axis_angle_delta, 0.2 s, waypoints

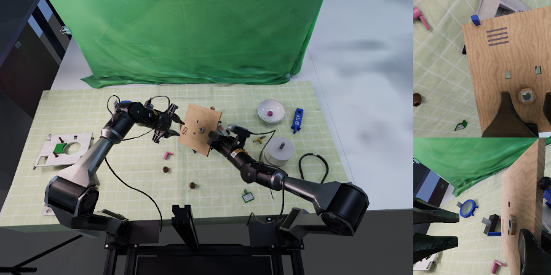R 293 -33 193, 77 54 -34, 20 -71 -67, 6. L 314 94 209, 28 -53 -80, 67 -49 55, 36. Camera -136 -10 934, 49 0 -87, 1 -100 0

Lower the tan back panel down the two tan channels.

right position: -1.6 -1.9 1.3; rotation: -0.74 -0.12 0.66 12.2; gripper: 0.0
left position: -0.9 0.8 0.6; rotation: 0.43 -0.60 -0.68 11.8; gripper: 3.5
